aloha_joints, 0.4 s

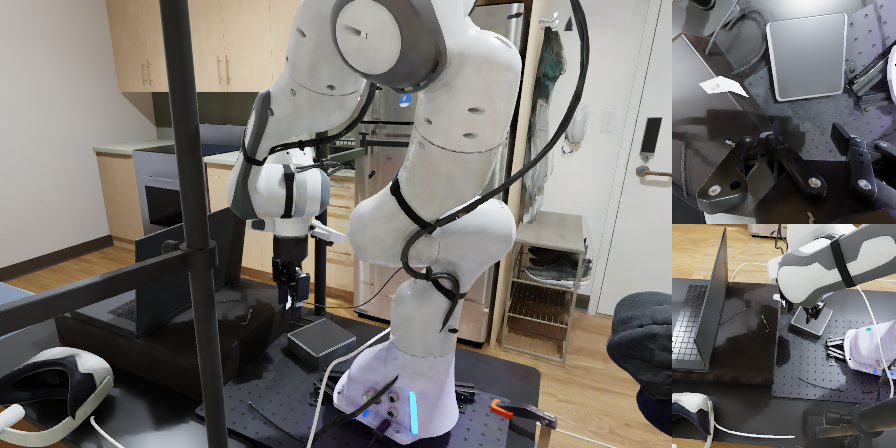R joints 119 -30 57 -167 48 138 -106, 310 -64 127, 0 7 -100, -84 54 4, 65. Camera -149 623 574, 43 -85 -30, -89 -45 0
[2.071, -0.524, 1.001, -2.916, 0.844, 2.417, -1.857, 0.74]

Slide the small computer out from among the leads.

[2.059, -0.519, 1.003, -2.906, 0.807, 2.388, -1.820, 0.73]
